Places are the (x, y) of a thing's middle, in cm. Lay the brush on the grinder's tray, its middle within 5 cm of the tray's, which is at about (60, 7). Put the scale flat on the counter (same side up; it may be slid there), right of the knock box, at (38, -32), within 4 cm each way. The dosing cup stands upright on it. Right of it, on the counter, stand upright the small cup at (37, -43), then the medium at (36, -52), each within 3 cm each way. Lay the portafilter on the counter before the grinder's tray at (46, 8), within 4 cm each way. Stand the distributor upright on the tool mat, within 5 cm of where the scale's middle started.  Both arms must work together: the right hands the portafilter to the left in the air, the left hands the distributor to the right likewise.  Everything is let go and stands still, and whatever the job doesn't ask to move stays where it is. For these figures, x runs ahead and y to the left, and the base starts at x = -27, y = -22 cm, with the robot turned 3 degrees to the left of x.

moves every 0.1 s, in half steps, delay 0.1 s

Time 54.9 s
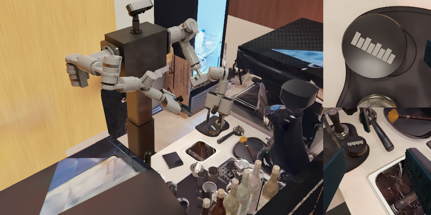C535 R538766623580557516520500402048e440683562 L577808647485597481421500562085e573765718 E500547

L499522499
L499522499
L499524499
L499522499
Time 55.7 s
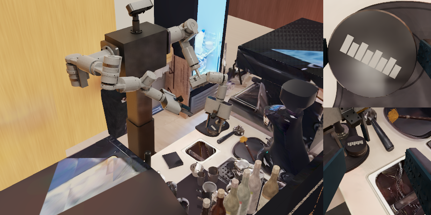C535 R538766623580557516520500402048e440683562 L576815646485597481421500562068e572767720 E500547

L500500500500500500460
L500500500500500500460
L500500500500500500460
L499480499
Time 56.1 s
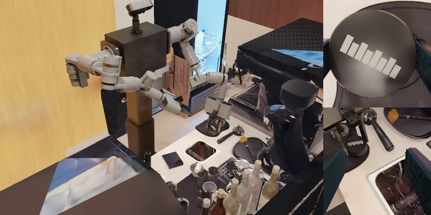C535 R538766623580557516520500402048e440683562 L576815646485597481421500562062e572767720 E500547

L497462495
L489456482
L483452474
L491472484
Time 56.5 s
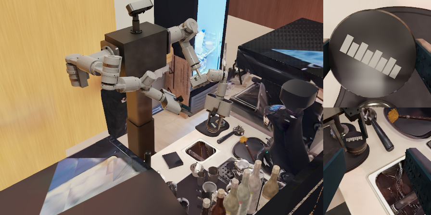C535 R538766623580557516520500402048e440683562 L575809645485597482421499561062e572765717 E500547

L498494496
hold
hold
hold
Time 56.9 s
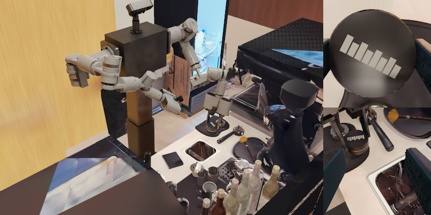C535 R538766623580557516520500402048e440683562 L574807644485597482421499562062e572763714 E500547

hold
L495492488500498500490e501492490
L482476457500492503490e501476466
L466458424500484503490e499454441
L450438399500478503490e496432421
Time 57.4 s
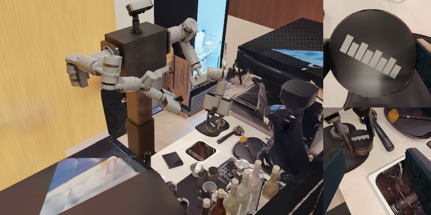C535 R538766623580557516520500402048e440683562 L572804638485597482418498557062e572759709 E500547

L445424391499474501490e491416414
L446418395499470499490e486408417
L450422406500468497490e477404423
L459430423501470496490e475412438
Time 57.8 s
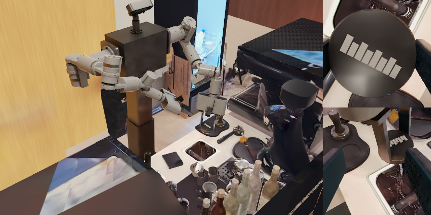C535 R538766624580557517520500402048e441683562 L560788616489597479407497536062e570743693 E500547

L470442444498478496490e478428453
L481464467497486497490e486458477
L492486488e494484492
L499496499
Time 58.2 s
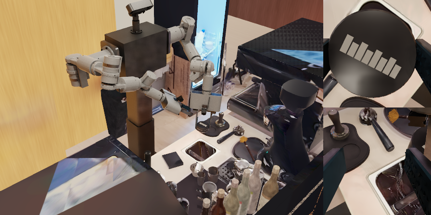C535 R538766623580557516520500402048e440683562 L554778605494597477403500522062e566730684 E500547

hold
hold
hold
R498508496e503506500
R499530480496508502500e512514505
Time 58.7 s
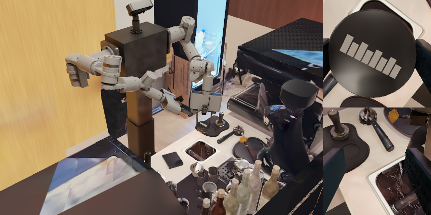C535 R538766623580557516520500402048e441684562 L554778605495597477402500522062e566730684 E500547

R498554463492518503500e525526514
R497566455489524501500e534536522
R500566449488526495500e540544528
R503554454491526489500e541548532
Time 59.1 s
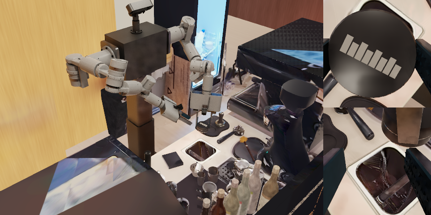C535 R537778614581558500504494400048e446690565 L554778605495597477402500522062e566730684 E500547

R506534463492526482500e542552537
R509512478493522475500e541554542
R511494497498518469500e536550543
R512480511504512469500e532544542
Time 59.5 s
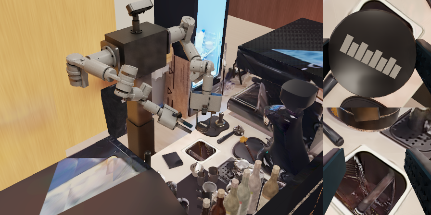C535 R539783606588544481484491402048e454701573 L554778605495597477402500522062e566730684 E500547

R510472519505508470500e525534535
R507472517506504476500e517526529
R501484514505502486500e509514516
R500494506e505508507
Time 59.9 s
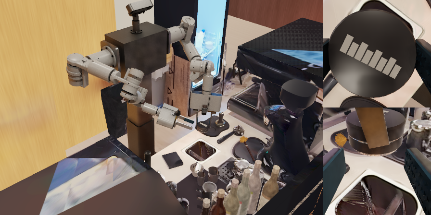C535 R541778609594527478477499403048e459708580 L554778605495597477402500522062e566730684 E500547

hold
hold
hold
hold
R511502497500498500536
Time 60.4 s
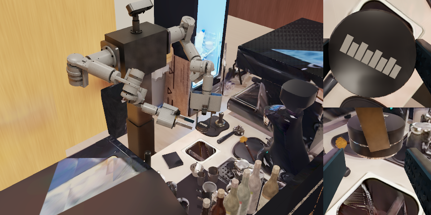C535 R541778610594526477476500403048e459709580 L554778605495597477402500522062e566730684 E500547

R521502495500498500536
R524502494500500500525e482524478
R524502494500500500511e474532472 Le521480503
R522504490 Le526476504
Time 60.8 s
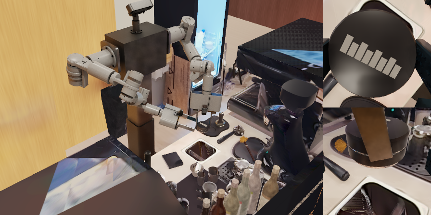C535 R545778609594526478477499403084e458711579 L553778605494597477402499522062e566729684 E500547

R524502492
R524502494e484522485
R524502494e479530481
R522502490 Le524476503
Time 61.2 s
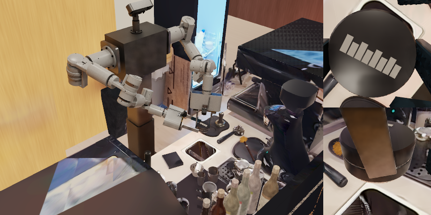C535 R550779607594526478477499403084e455714576 L554778605495597477402500522062e569727684 E500547

R525500493 Le526474504
R524500494e490518494
R524500494e485524490
R512502495500500500460
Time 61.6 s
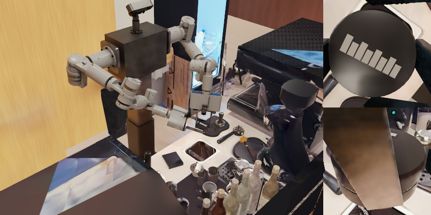C535 R555779606594526478477499403084e454718575 L554778605495597477403500522062e571725685 E500547

R501500499500500500460 Le513484501
R499500501500500500460 Le510486501
R501500501500498500460
R501500501500498500460
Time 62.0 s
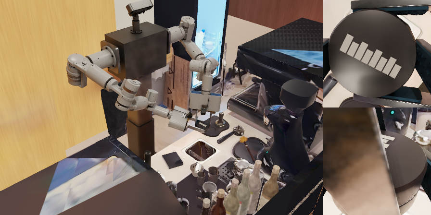C535 R556779605594526478477499403061e453719575 L553778605495597477403500522062e572724685 E500547

R500498500500500500460
L500500500500502500517
L500500500500502500517
L500500500500500500513
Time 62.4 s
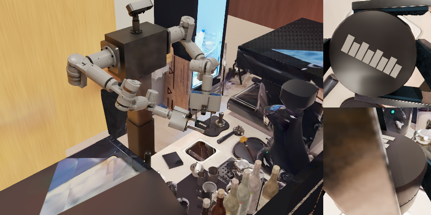C535 R556779605594526478477500403061e453719574 L553778605494597477403500523071e573723685 E500547

hold
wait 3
R500490500 L500480500
R500478500 L500458500
R500464500 L506438511
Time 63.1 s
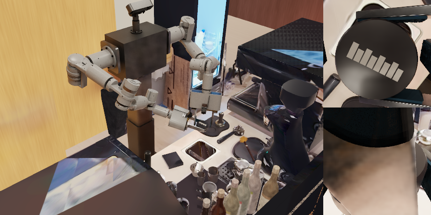C535 R556778606594526479478500402061e453718574 L554775605494597476403500523078e574721685 E500547

R501456499e491486484 L513424522
R501452499e486488482 L524430543e548458519
R500452497 L533440559e561468531
R499458499 L533454553
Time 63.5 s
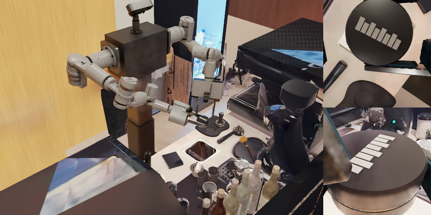C535 R556769606594526479478500402061e451714571 L557760612494597476403500523078e580714686 E500547

R500464500 L524462543
R501482499 L514480523
R500496500e496506496 L504496504
hold
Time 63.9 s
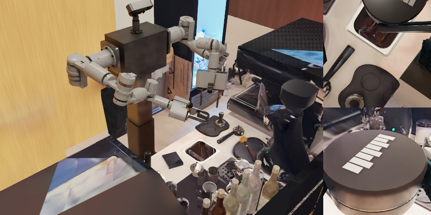C535 R556763606594526479478500402061e451709570 L562753619495597476403500523078e586712691 E500547

hold
hold
hold
R497518479501506501490e499504499
R483566423505522507490e497516500
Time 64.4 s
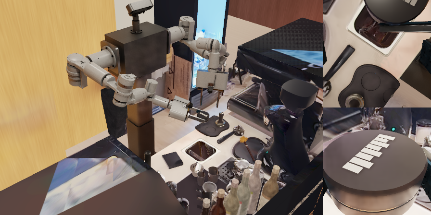C535 R556764605594526478477500403061e451711570 L562753619495597476403500523078e587712691 E500547

R459614359506542514490e496528502
R431640313505554512490e493538502
R407632291500560506490e492544503
R394606298494558500490e493544505
